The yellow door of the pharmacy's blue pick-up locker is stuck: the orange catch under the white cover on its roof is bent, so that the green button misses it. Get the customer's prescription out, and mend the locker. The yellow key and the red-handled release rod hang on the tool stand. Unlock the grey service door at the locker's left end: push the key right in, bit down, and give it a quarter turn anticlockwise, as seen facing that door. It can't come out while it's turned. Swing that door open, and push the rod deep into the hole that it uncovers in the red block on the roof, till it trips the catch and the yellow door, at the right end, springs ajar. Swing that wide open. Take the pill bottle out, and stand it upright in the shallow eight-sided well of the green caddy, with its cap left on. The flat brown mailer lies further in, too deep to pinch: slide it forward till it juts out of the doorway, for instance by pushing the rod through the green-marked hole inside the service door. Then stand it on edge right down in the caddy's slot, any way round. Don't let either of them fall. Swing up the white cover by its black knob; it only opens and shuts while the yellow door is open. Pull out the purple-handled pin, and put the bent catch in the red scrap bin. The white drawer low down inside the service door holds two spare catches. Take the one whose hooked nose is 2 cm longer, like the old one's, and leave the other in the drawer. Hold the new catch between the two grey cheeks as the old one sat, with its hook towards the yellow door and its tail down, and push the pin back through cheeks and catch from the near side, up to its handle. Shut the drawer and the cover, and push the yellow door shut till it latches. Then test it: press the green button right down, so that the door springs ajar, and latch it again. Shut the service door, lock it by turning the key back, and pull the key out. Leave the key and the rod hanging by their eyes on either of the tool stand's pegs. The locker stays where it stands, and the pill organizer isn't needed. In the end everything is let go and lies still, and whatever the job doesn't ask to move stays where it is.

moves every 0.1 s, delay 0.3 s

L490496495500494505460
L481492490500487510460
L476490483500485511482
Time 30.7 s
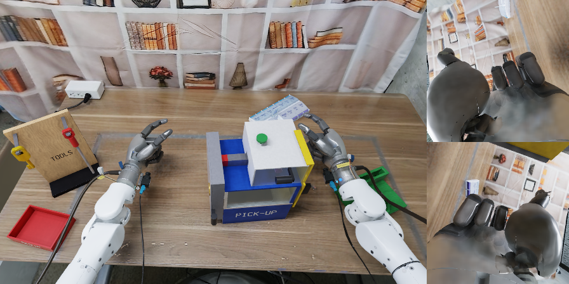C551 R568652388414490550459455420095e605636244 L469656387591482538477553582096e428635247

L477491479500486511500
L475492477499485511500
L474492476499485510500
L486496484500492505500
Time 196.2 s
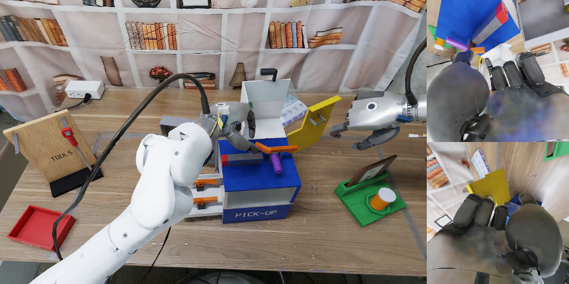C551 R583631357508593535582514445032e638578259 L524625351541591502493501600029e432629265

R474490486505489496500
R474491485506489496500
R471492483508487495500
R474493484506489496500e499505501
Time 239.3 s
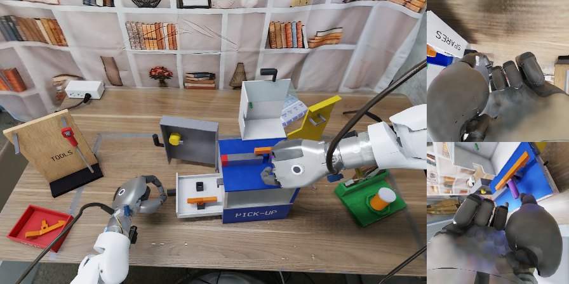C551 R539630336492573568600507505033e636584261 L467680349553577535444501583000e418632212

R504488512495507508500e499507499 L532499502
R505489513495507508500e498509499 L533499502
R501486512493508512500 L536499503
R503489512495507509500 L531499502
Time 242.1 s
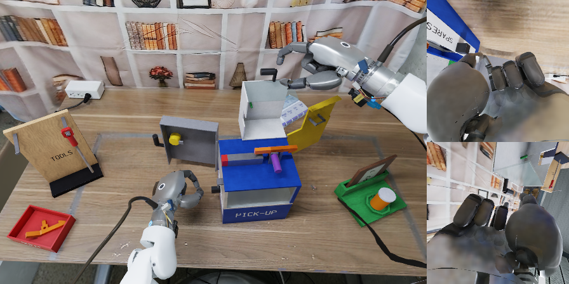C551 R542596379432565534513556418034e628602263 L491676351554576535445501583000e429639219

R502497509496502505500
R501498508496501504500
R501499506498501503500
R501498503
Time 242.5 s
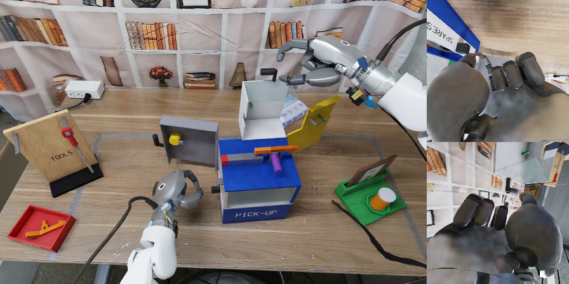C551 R542596383428562531507552415034e626604265 L491676350554576535445501583000e429639219

R500498501
hold
hold
hold
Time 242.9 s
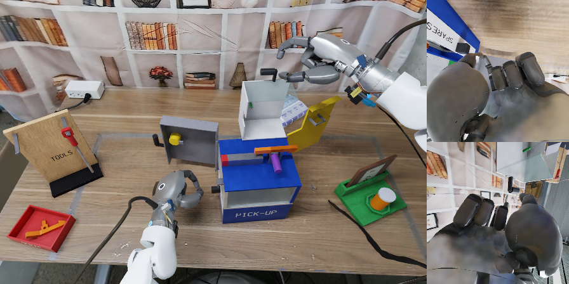C551 R542595384427561531505550414034e625604266 L491676350554576535445501583000e429639219

R494505503
R489509505
R489510505
R492507505
R494506505
R494506504
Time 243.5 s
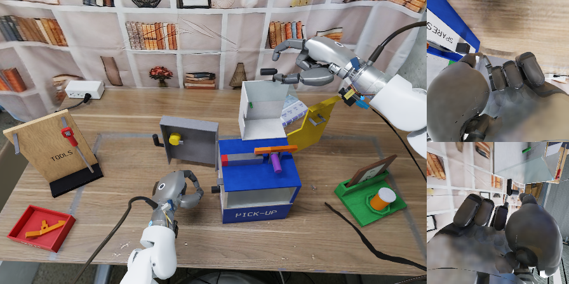C551 R539598385426560531505550414034e624606266 L491676350554576535445501583000e429639219

R496504503
R497503503
R496503503
R495504503
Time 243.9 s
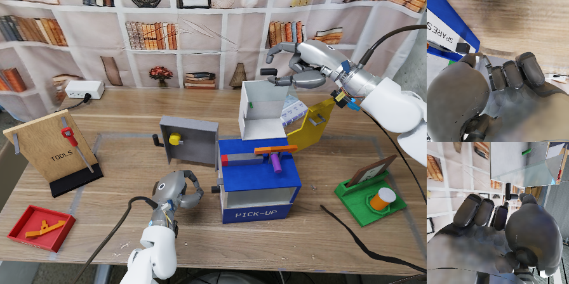C551 R537600386426560531505550414034e622607268 L491676350554576535445501583000e429639219

R495504503
R498503503
R500501502
hold
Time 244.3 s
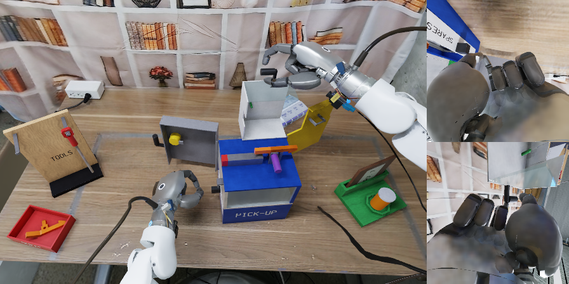C551 R534602387426560531505550414034e621608269 L491676350554576535445501583000e429639219

hold
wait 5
R500500500499500500465
R500500500499500500465
R500499501500500500489
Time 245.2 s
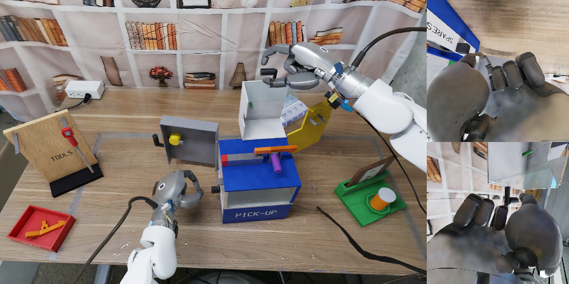C551 R534602388427560531505550414034e620608269 L491676350554576535445501583000e429639219

R501499501500500500489
R500499500500500501489
R502495486502500501490
R503492472505500501490
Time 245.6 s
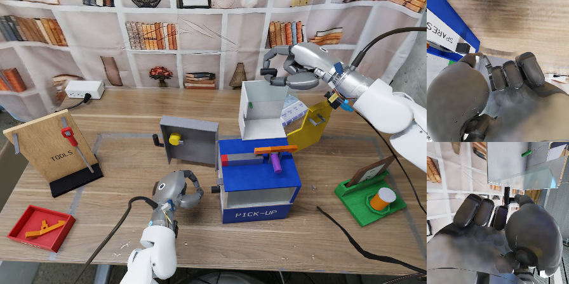C551 R534602387427561530505550414014e621608269 L491676350554576535445501583000e429639219

R503492470505500501490
R503495469505500500490
R503496465505500500490
R503498470504500500490
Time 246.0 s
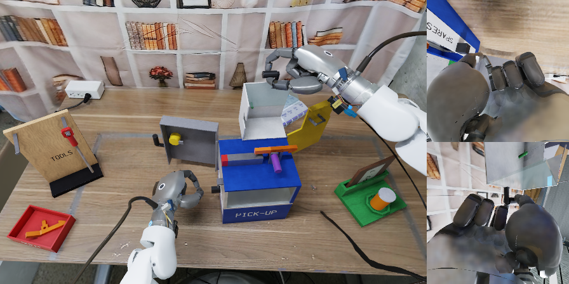C551 R535600381426559533505554416014e624608264 L491676350554576535445501583000e429639219

R503501469505500500490
R503503465506500501490
R503504470504500500490
R503508470504500500490
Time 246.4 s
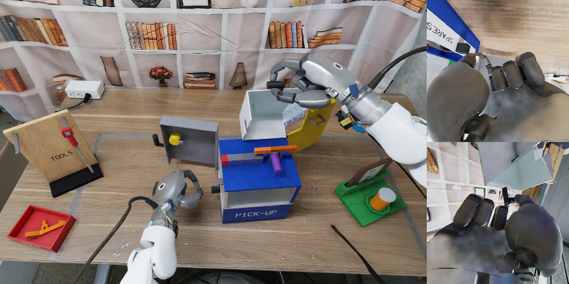C551 R536599369426556537504559420014e630607254 L491676350554576535445501583000e429639219

R503510467505500500490
R503510471504499500490
R503514472504499500490e504501477
R503517470505500500490e503505473
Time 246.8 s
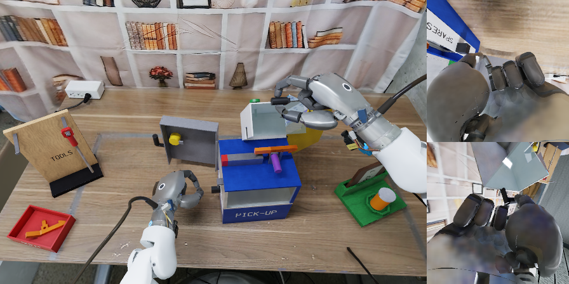C551 R536600357426552542504566425014e635604244 L491676350554576535445501583000e429639219

R503516474504500501490
R503519475504500501490
R503523473504500501490
R502521477503500500490e498510479
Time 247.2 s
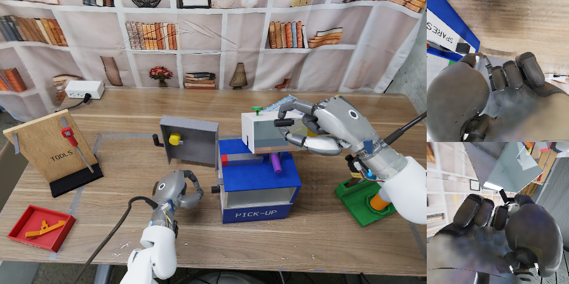C551 R537606345425548546504572431014e637604233 L491676350554576535445501583000e429639219

R502524479503500500490e495515480
R503525480504500501490
R502525482503500501490
R501516490
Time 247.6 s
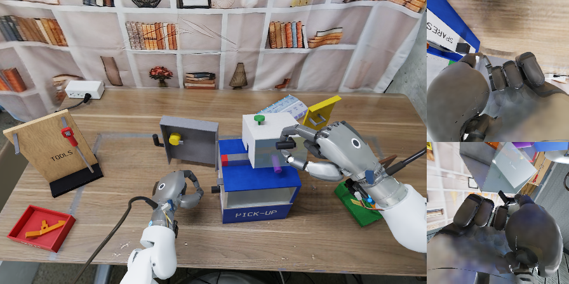C551 R538613336425544549504577436014e637606227 L491676350554576535445501583000e429639219

R501513493500500500490
R501514493501500500490
R501515493
R501513494501500500490
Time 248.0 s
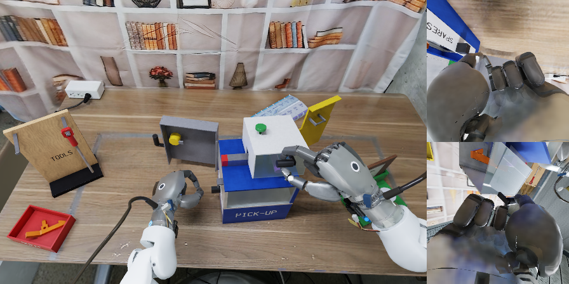C551 R538620331425542551503580439014e635609223 L491676350554576535445501583000e429639219

R501509496
R501508497
R501508497
R501509497501500500490
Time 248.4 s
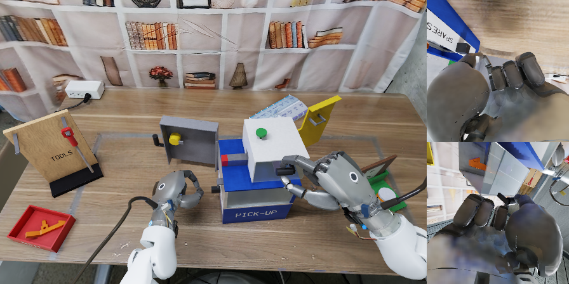C551 R538623328425541552503581441014e635610222 L491676350554576535445501583000e429639219

R501509497e494509494
R501508497e494509494
R501505499
R501503500
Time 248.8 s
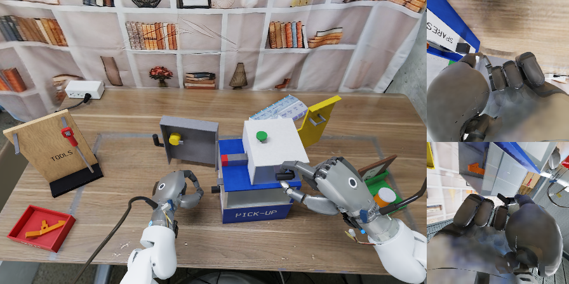C551 R538626327424540552503582443014e634612221 L491676350554576535445501583000e429639219

hold
hold
R501501500500501500540 L503485501500502500500
R501501500500501500540 L505470502500504501500
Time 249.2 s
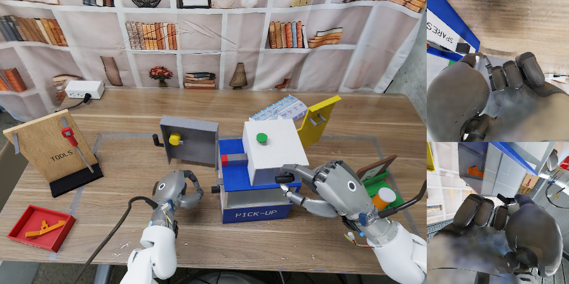C551 R538627326424540552503582442014e633614220 L491676350554576535445501583000e429639219

R500500500500500500537 L504459505501505501500
R499499499500500500513 L502470505501503501500
R505496496500500500505 L502471506501503502500
R511493492 L505467505500505503500
R515492489e505490487 L506458508502506503500
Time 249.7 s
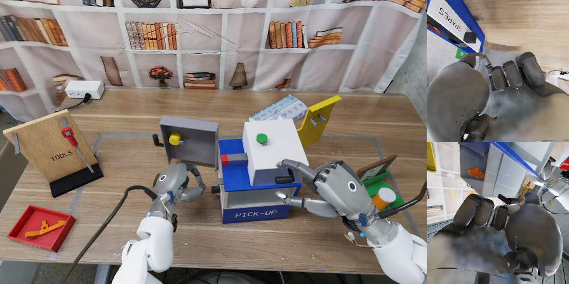C551 R539628327425540553503582442055e633613219 L494667350556577531449502586000e426638222

R509495492e501497489 L504470506502504501500
R513495501498501499500 L505471506501504502500
R518494507496501498500 L508468506500505503500
R522492510495501497500 L510458509501507504500
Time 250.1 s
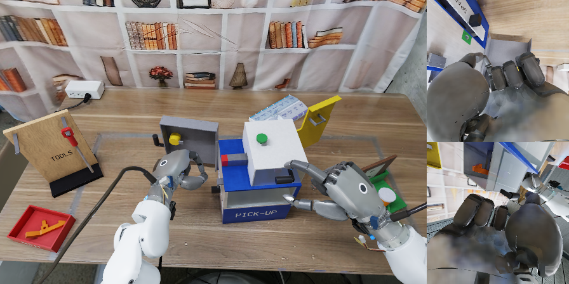C551 R543625324425540553503582442057e635610217 L496656352555579527455500589000e422636228

R515496507497501497500 L507470507501505503500
R516504511495502498500 L509471507502504503500
R521511517490503499500e501499502 L515470505500506505500
R525513522489503498500e501499504 L519463506500508505500
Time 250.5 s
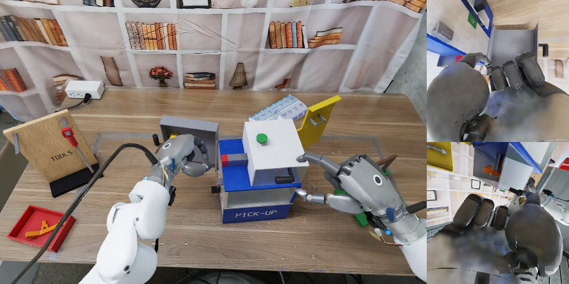C551 R549623327427544552504579438057e637606216 L498645353554581522462500593000e419633237

R517506515494502499500 L512471506501505503500
R517506516494502499500 L515473505501504504500
R520511518491502500500 L521474502499506506500
R524515521489503499500e499503510 L528467502500508506500
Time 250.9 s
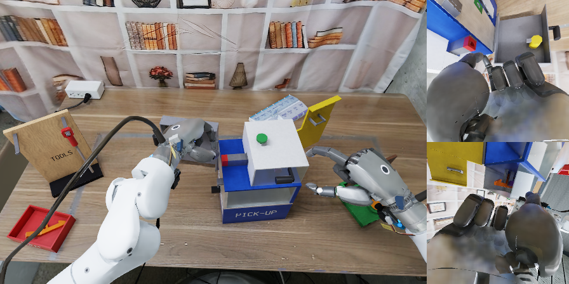C551 R558627333429552548502570428057e638604217 L504633355551585517471499596000e419628250

R515512513492501499500e497507504 L518475503501505503500
R514507515493501501500 L520478502500505503500
R517508521491502501500 L525480499498505505500
R521512524489502500500 L532474499500506506500
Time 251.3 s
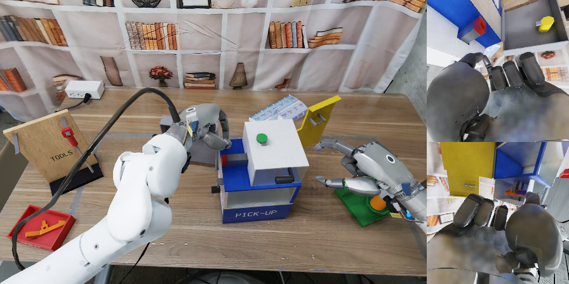C551 R565631339431558543501560420057e638603220 L511625355546588511478499598000e420623262

R514507516493501500500 L522480500501505504500
R513505517493501501500e496508510 L523483498500505504500
R515506521490501502500e494510514 L527484496498505505500
R519505528489503502500 L534479495499506505500
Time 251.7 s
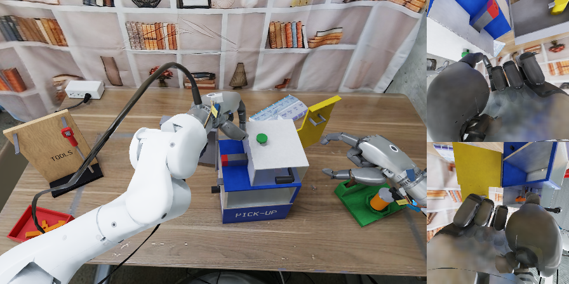C551 R572634346430562537498550413057e638604225 L521618354541591506485500599000e425617275

R513502520493502501500 L523484499500504503500
R512501522493501501500 L510491501
R515502527489501502500 L501498502e498492504
R518499532489502502500 Le497494503
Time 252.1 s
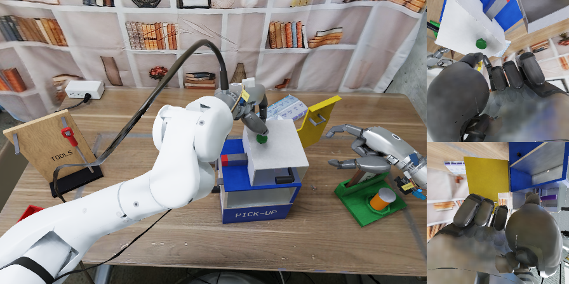C551 R578637354430564530495538407057e636606231 L531613352535594501492502600000e431610284

R517496534490502502500
R516494536489502502500
R514492534490502502500
R509493523494501501500
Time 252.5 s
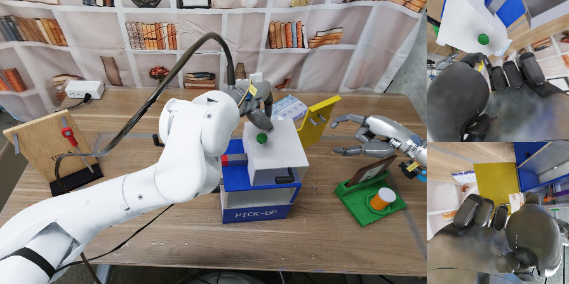C551 R584638364428566521493523403057e635607240 L532612352535594501493502600000e432608287

R507494519496501501500
R507496518495501501500
R506495517495501501500
R505495515496501501500
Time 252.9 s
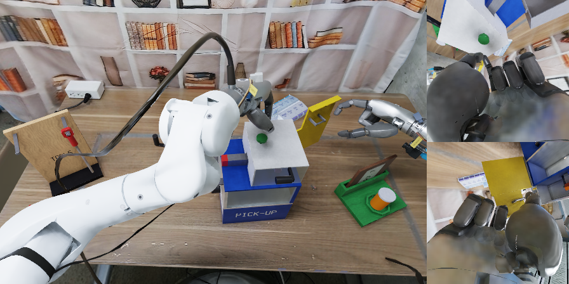C551 R589636374427567514491511401057e631607251 L532612352535594501493502600000e432607287

R504496512497500501500
R503497509
R503497508498500501500
R503498508
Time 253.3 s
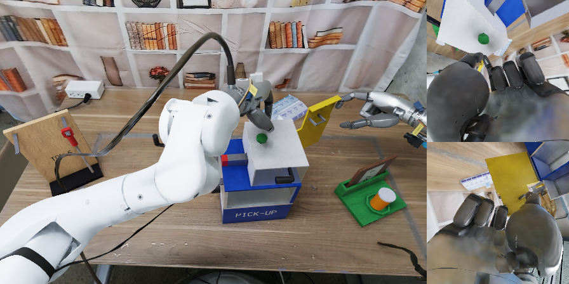C551 R592634381426567510490504401057e628606258 L532611352535594501493502600000e432607287

R502498508498501500500
R502498507498501500500
R501500504
Le498496502
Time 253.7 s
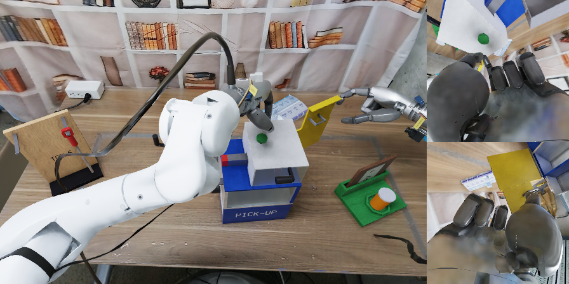C551 R593634383426566509490502401057e627606262 L532611352535594501493502600000e432607287

Le498496502
hold
hold
hold
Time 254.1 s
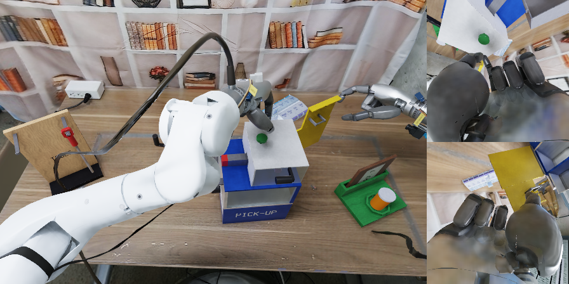C551 R593633385425566508489500401057e626605263 L532612352535594501493502600000e432607287

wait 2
R489510500
R478520500499499500500
R480518498
R490516487
R496514478
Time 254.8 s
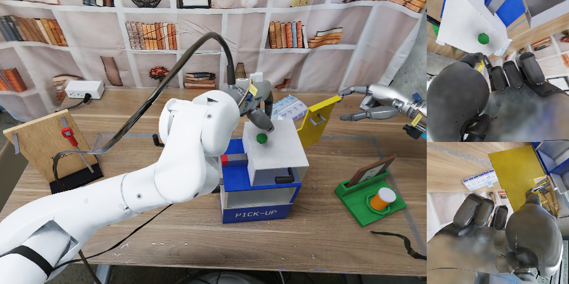C551 R591635385426566509489501401057e626606263 L532611352535594501493502600000e432606287

R503512467500501502500
R509507463500500504500
R513504464500499504500
R508504464500498505500
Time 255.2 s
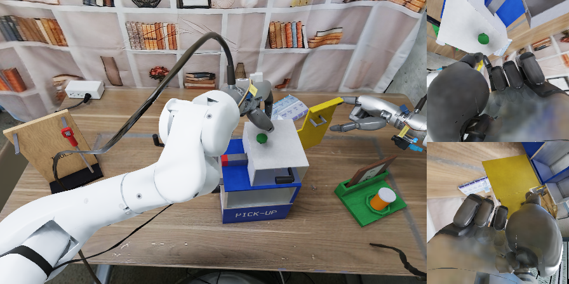C551 R587640380425566508490500401057e627609258 L532612352535594501493502600000e431606287

R504503463500497507500
R502504464499497507500
R498504464499497507500
R494503463500496508500
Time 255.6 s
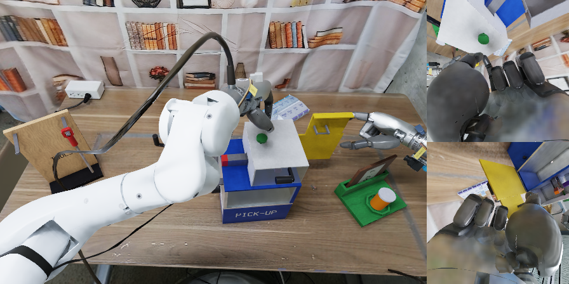C551 R590641364419559506493500400057e632609245 L532612352535594501493502600000e431606287

R491503464500496508500
R487504467499496508500
R483503467499496508500
R481502469500497508500
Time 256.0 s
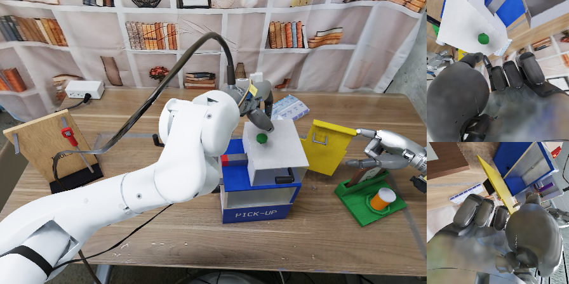C551 R588642352414550503497500400057e634609238 L532612352535594501493502600000e431606287

R477502472500498506500
R473502474499499505500
R472501475499499504500
R470501478
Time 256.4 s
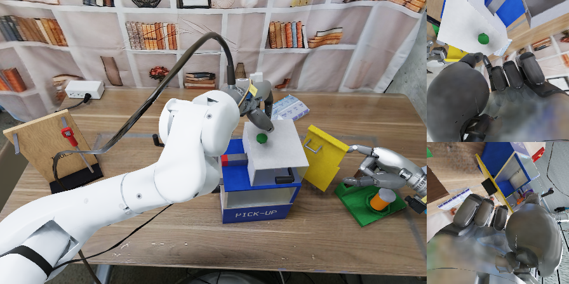C551 R581642340409541499501500400057e634611231 L532612352535594501493502600000e431606287

R468501481499502501500
R474500486
R479500488
R482500493500501500500
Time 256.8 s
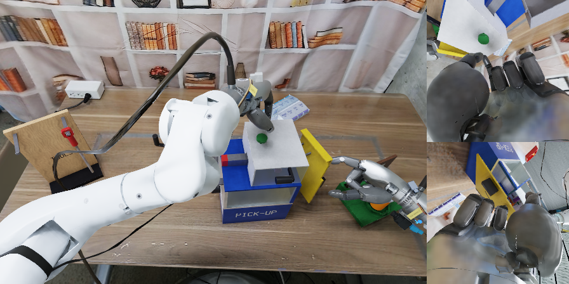C551 R570642333407536499501500400057e635609224 L532612352535594501493502600000e431606287

R486500495
R490499496
R495499498
R497499498e498503496
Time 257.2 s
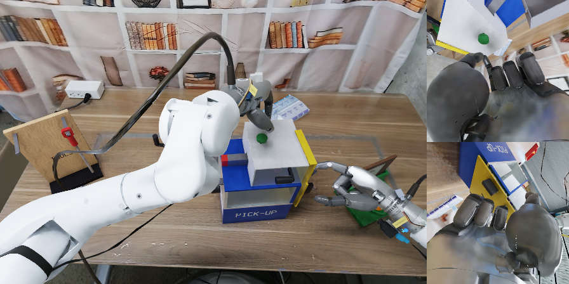C551 R562643329407536501498500400057e636608220 L532612352535594501493502600000e431606287

R513500501e499502498
R527500503
R537500509
R534499511
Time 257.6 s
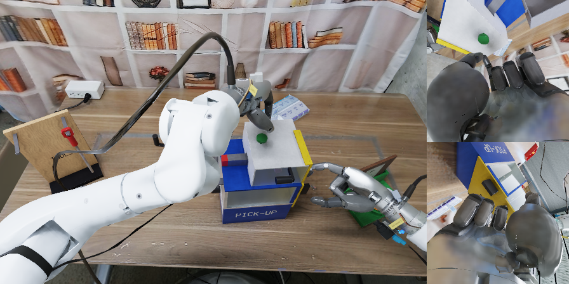C551 R561643328407536500499499400057e636608220 L532612352535594501493502600000e431606287

R529499510
R516500506
R513500505500500499500
R513499503
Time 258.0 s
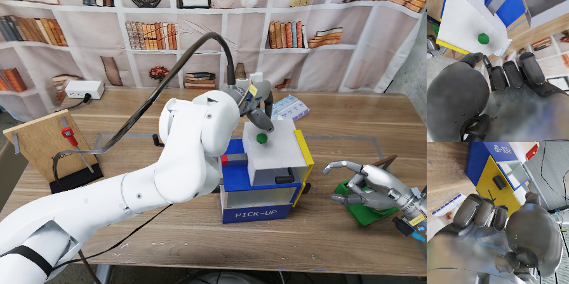C551 R573643331407536501499499400057e636608221 L532612352535594501493502600000e431606287

R515499505
R512499504e497506504
R510499504
R509498504
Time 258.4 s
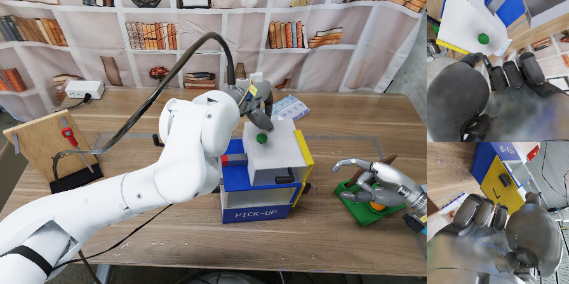C551 R579643332407537500499499400057e636609223 L532612352535594501493502600000e431606287

R509497504501500501500
R508498503
R508499504
R505499503
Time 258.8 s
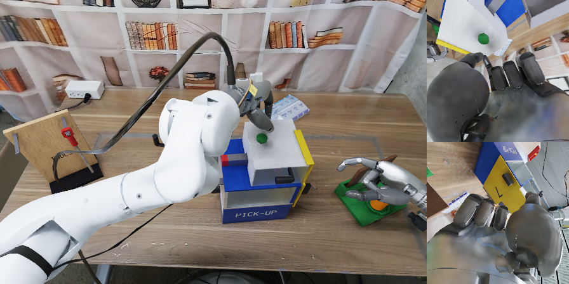C551 R582643333407537500500499400057e635610224 L532612352535594501493502600000e431606287

R502499501
hold
hold
L500509499
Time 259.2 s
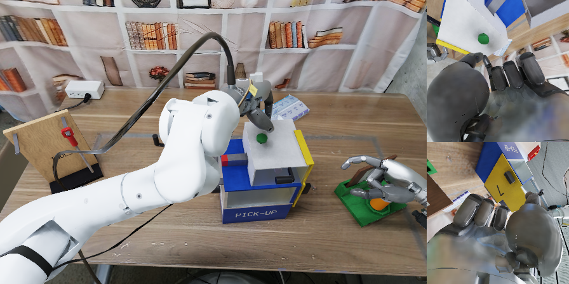C551 R584643334407536500500500400057e634611225 L532612352535594501493502600000e431607287

L499518499
L499524498
L500523498500500500500
L500518498
L500516498
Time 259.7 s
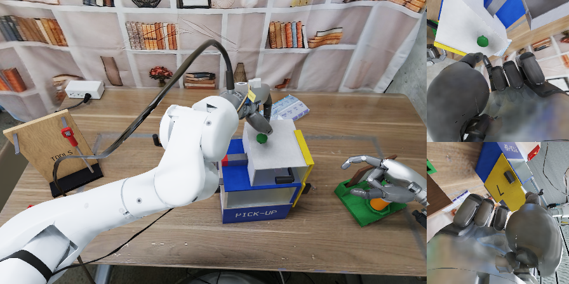C551 R584642334407536500500500400057e634611225 L532615352535594502492501600000e431609285

L500512500
L500512500
L499509500
L499506499e503506497
